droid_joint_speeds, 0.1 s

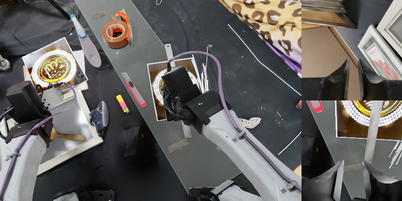R joints 29 83 65 -47 7 17, 280 -86 140, 44 10 -89, 19 -98 -2, 34. L joints 17 74 43 -8 -30 80, 292 442 167, 49 68 -55, -49 -31 -82, 15. Camera 77 2 762, 37 -1 -93, -3 -100 0

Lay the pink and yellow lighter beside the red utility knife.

[-0.16, -0.21, -0.09, -0.09, -0.04, -0.07, 0.61, 0.00, 0.00, 0.00, 0.00, 0.00, 0.00, 0.81]
